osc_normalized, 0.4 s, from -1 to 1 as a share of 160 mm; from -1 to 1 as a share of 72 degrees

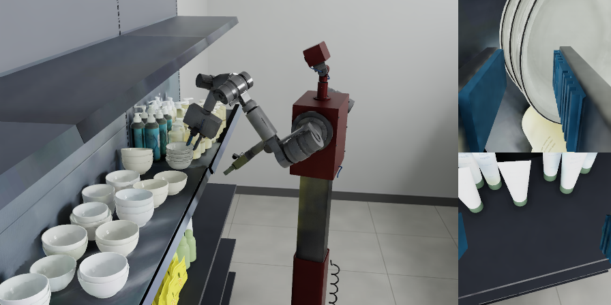R 518 -372 -208, 74 0 -67, -2 -100 -2, 74. L 486 144 106, 42 -3 -91, 90 -4 42, 26. Base. Camera -371 1927 791, 34 -88 -34, -93 -36 0

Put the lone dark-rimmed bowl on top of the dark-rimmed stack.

[0.000, 0.000, 0.000, 0.000, 0.000, 0.000, -1.00, -0.180, 0.083, 0.318, -0.001, 0.000, 0.006, -0.67, 0.000, 0.000, 0.000]
